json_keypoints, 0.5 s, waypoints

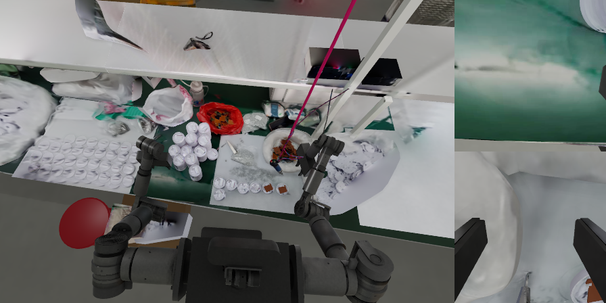R 495 -337 55, -12 6 -99, -98 -18 11, 49. L 451 408 95, 0 -2 -100, -1 -100 2, 80. Camera 38 39 1289, 40 2 -92, 6 -100 1
{"right": {"points": [509.5, -344.4, 174.0, 528.9, -330.8, 51.4, 461.6, -343.5, 58.7]}, "left": {"points": [450.7, 409.9, 214.7, 449.9, 357.8, 95.6, 451.3, 457.8, 93.9]}}

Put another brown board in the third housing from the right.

{"right": {"points": [560.3, -338.9, 197.5, 586.3, -326.3, 76.1, 519.6, -343.6, 79.6]}, "left": {"points": [450.8, 410.1, 214.9, 450.0, 357.9, 95.8, 451.4, 457.9, 94.0]}}
